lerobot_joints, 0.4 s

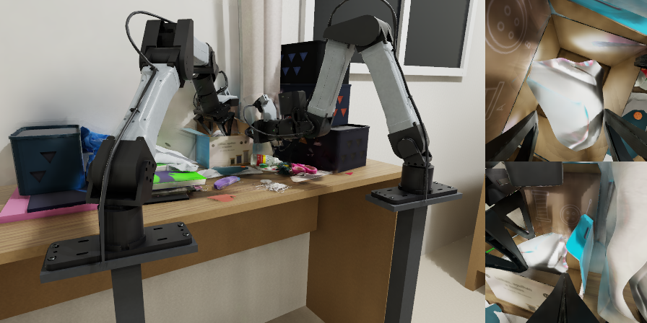R joints 28 114 40 65 5 0, 441 -97 107, 91 37 -16, 38 -92 2, 0. L joints -31 141 135 -58 10 29, 481 -12 107, 28 -36 -89, -87 -48 -8, 71. Camera -485 322 251, 89 -38 -23, -40 -92 0
{"right_j1.pos": 27.7, "right_j2.pos": 114.4, "right_j3.pos": 39.7, "right_j4.pos": 65.5, "right_j5.pos": 5.3, "right_j6.pos": -0.1, "right_grip.pos": 0, "left_j1.pos": -31.1, "left_j2.pos": 141.1, "left_j3.pos": 134.6, "left_j4.pos": -58.2, "left_j5.pos": 9.7, "left_j6.pos": 29.1, "left_grip.pos": 72}

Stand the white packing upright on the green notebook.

{"right_j1.pos": 27.7, "right_j2.pos": 113.8, "right_j3.pos": 39.8, "right_j4.pos": 63.4, "right_j5.pos": 5.3, "right_j6.pos": -0.3, "right_grip.pos": 0, "left_j1.pos": -30.7, "left_j2.pos": 142.3, "left_j3.pos": 134.8, "left_j4.pos": -57.8, "left_j5.pos": 9.7, "left_j6.pos": 29.6, "left_grip.pos": 73}
